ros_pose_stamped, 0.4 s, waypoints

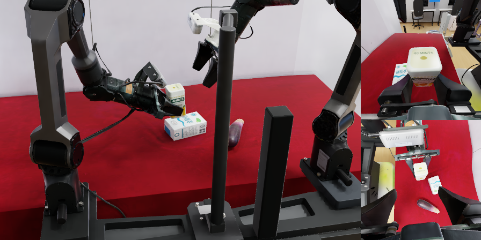R 206 -49 243, -1 52 -86, 100 1 -1, 100. L 217 20 148, 12 -89 -43, -99 -12 -1, 40. Camera -820 213 711, 85 -17 -50, -19 -98 0
right_pose: {position: {x: 0.2062, y: -0.0488, z: 0.2426}, orientation: {x: -0.679, y: -0.683, z: -0.186, w: 0.194}}
right_gripper: {position: 0.0998}
left_pose: {position: {x: 0.2174, y: 0.0200, z: 0.1480}, orientation: {x: 0.633, y: -0.562, z: 0.402, w: 0.349}}
left_gripper: {position: 0.0403}

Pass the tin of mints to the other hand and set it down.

right_pose: {position: {x: 0.2085, y: -0.0466, z: 0.2456}, orientation: {x: -0.675, y: -0.685, z: -0.192, w: 0.195}}
left_pose: {position: {x: 0.2102, y: 0.0021, z: 0.1533}, orientation: {x: 0.600, y: -0.585, z: 0.396, w: 0.377}}
left_gripper: {position: 0.0287}
